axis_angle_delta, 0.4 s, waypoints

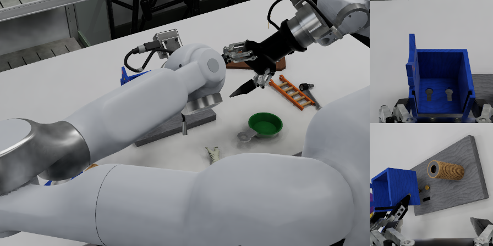R 514 -74 124, 38 65 -65, -18 -64 -75, 88. L 580 63 89, 70 -6 -71, -9 -100 0, 72. Camera -211 454 807, 64 -39 -66, -52 -85 0

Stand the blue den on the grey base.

right position: 1.5 4.8 -0.2; rotation: 0.96 0.24 -0.13 11.7
left position: -0.3 -1.0 -1.8; rotation: -0.19 0.33 0.93 0.6; gripper: 3.1
